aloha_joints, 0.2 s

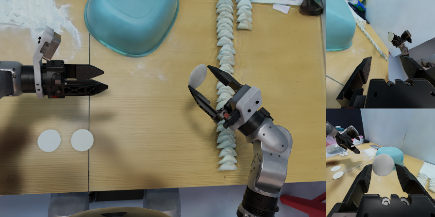R joints 3 -26 -25 -23 24 23 58, 270 -163 161, 71 69 -14, 70 -72 3, 50. L joints -40 39 -13 12 -58 63 -59, 277 27 143, 4 -99 -15, -59 -14 79, 65. Camera 147 -3 703, 13 -15 -98, -3 -99 15
[-0.701, 0.677, -0.230, 0.208, -1.011, 1.104, -1.030, 0.78, 0.046, -0.450, -0.443, -0.406, 0.417, 0.401, 1.009, 0.61]

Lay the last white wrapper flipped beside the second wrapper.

[-0.740, 0.642, -0.212, 0.277, -1.043, 1.124, -1.046, 0.80, -0.020, -0.427, -0.388, -0.348, 0.399, 0.329, 1.034, 0.59]
